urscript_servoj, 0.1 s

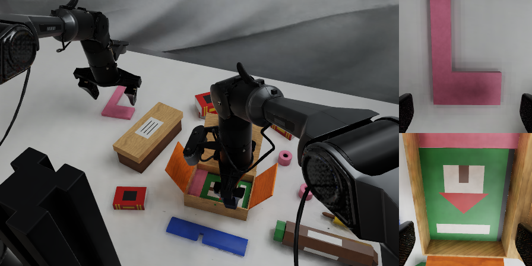R joints 43 126 -94 -3 67 -48, 306 -23 56, -2 -9 -100, 100 5 -2, 91. L joints 11 127 -95 1 54 -2, 468 339 59, 17 2 -99, 11 -99 0, 95. Camera -100 -86 616, 66 23 -72, 32 -95 0
servoj([0.7489, 2.2056, -1.6329, -0.0525, 1.1771, -0.8385]) # right
rq_move(24) # right
servoj([0.2004, 2.2252, -1.6531, 0.0152, 0.9428, -0.0410]) # left
rq_move(11) # left

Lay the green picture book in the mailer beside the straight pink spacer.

servoj([0.7536, 2.1369, -1.6168, -0.0677, 1.1948, -0.8413]) # right
rq_move(23) # right
rq_move(9) # left
